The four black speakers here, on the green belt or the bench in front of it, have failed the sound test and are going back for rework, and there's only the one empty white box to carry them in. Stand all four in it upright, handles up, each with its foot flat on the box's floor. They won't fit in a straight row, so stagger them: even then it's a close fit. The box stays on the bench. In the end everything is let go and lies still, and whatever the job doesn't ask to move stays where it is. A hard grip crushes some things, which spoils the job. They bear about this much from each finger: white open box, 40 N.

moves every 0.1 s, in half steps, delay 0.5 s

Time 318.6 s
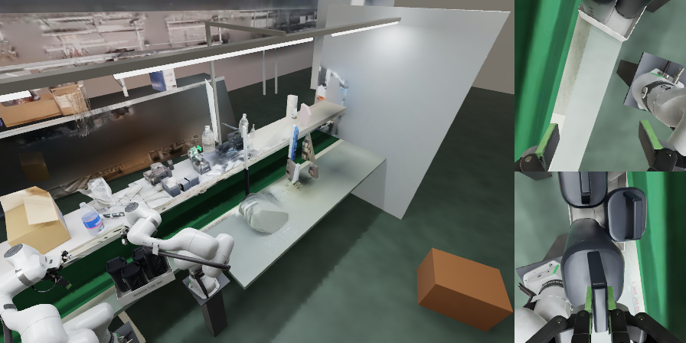C537 R340806475495599512447487584018e452776435 L254806411507599512590499456091e327771319

R499534499
R499536499
R499536496
R498532493
R500530492
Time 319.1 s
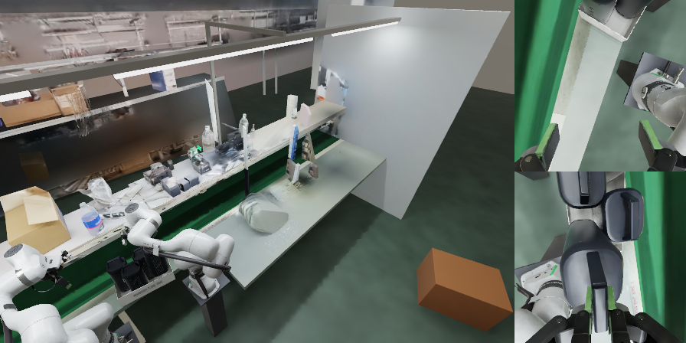C537 R340807475494599513447485584018e452777434 L254806411507599512590499456091e327771319

R498532490
R498530487
R498526487
R498520484494498500490
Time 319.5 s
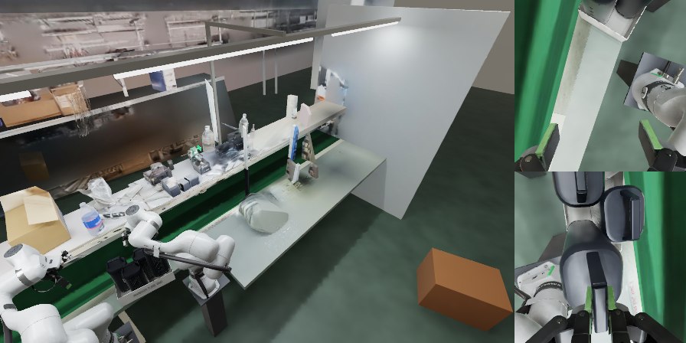C537 R340810476494599515447484584018e453778434 L254806411507599512590499456091e327771319

R497516483493498499490
R497516483493498499490
R497516483493498499490
R497516483493498499490
